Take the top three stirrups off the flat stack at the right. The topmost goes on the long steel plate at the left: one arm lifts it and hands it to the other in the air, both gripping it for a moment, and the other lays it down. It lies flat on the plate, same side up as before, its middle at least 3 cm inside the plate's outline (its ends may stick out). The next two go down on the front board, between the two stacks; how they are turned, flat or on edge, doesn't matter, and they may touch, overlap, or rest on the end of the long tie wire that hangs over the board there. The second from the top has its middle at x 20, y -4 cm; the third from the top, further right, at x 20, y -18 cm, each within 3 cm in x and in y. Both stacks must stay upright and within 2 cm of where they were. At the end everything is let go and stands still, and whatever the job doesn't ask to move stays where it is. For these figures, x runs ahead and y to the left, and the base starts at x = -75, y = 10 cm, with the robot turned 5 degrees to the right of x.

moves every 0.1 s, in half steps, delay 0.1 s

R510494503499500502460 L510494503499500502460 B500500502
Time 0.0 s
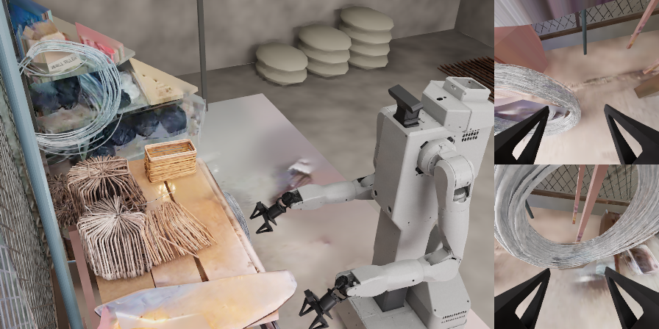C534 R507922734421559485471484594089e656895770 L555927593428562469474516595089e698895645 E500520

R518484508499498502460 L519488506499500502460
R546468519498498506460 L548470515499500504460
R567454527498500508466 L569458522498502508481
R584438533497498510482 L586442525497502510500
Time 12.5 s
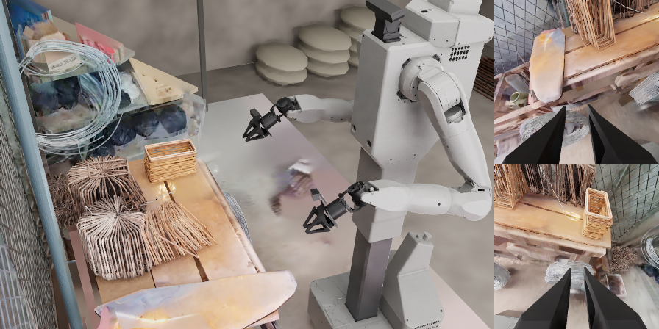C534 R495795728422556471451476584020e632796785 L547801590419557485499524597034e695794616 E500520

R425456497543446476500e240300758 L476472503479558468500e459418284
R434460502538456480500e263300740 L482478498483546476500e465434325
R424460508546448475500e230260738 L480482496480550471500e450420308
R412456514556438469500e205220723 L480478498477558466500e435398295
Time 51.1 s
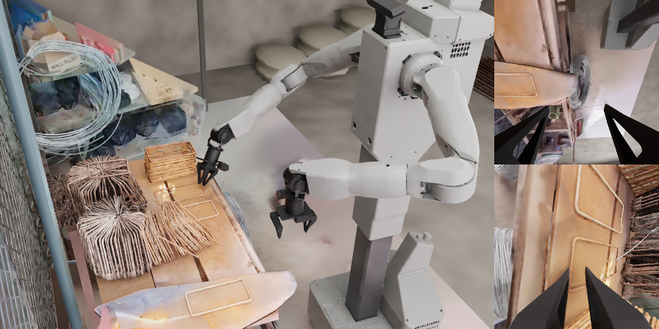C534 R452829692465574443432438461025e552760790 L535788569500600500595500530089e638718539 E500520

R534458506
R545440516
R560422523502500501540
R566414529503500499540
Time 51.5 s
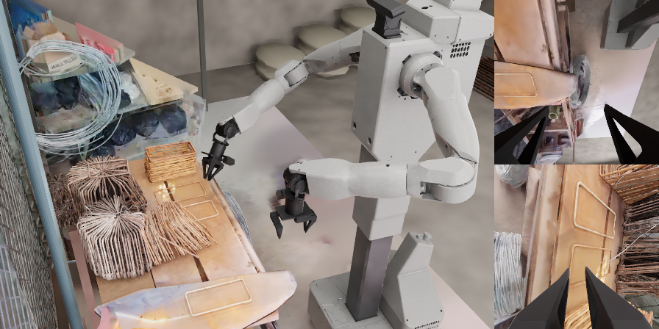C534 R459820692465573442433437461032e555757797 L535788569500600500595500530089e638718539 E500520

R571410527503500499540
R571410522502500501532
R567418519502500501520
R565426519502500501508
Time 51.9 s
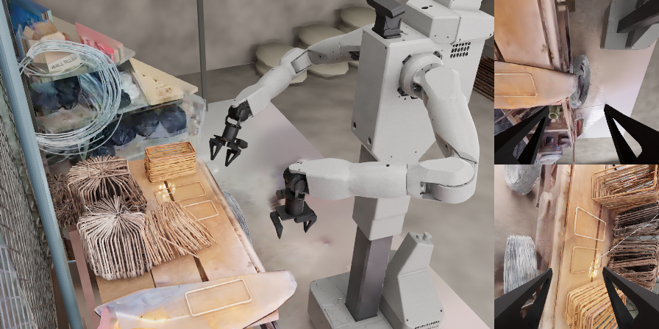C534 R473802695465574442432438461085e559749810 L535788569500600500595500530089e638718539 E500520

R553440517
R543450516
R528468511e515488519
R516480509e511496512
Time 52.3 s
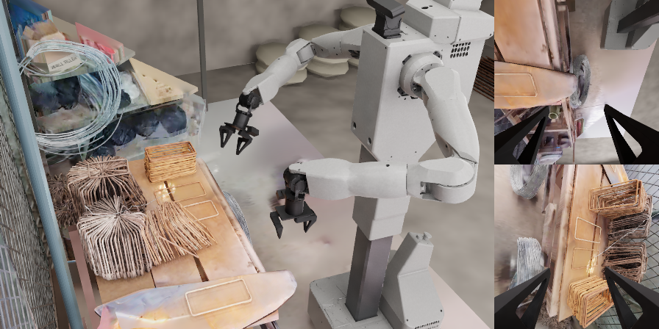C534 R482790697465574442433437461088e563742818 L535788569500600500595500530089e638718539 E500520

R511498504
R510506503
R503502503
hold
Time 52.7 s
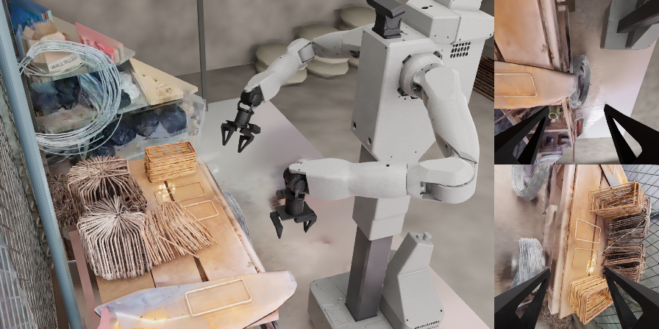C534 R484789698465574442432438461089e564742819 L535788569500600500595500530089e638718539 E500520

hold
hold
hold
hold
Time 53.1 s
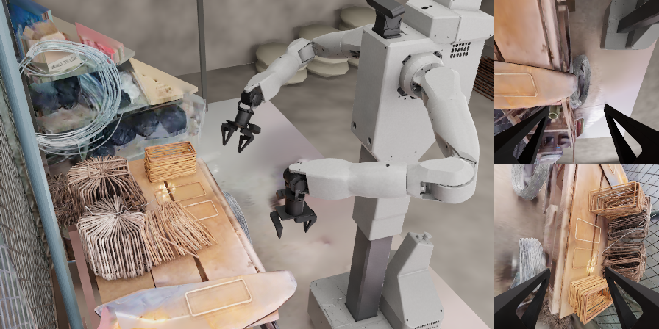C534 R484789698465574442432438461089e564742819 L535788569500600500595500530089e638718539 E500520

hold
hold
hold
hold
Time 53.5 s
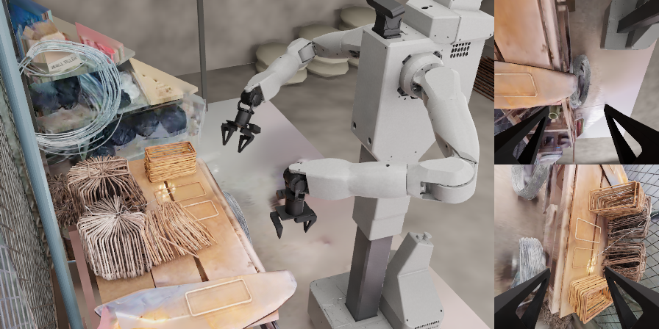C534 R484789698465574442432438461089e564742819 L535788569500600500595500530089e638718539 E500520

hold
hold
hold
hold
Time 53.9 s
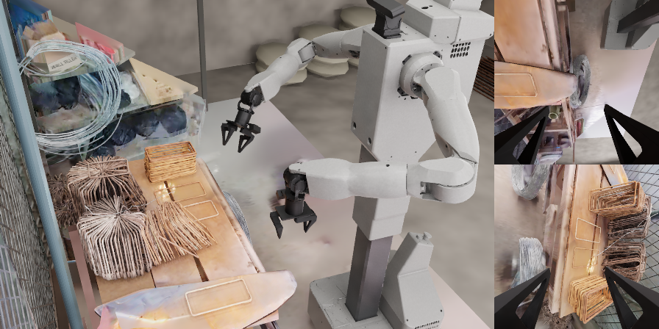C534 R484789698465574442432438461089e564742819 L535788569500600500595500530089e638718539 E500520

done
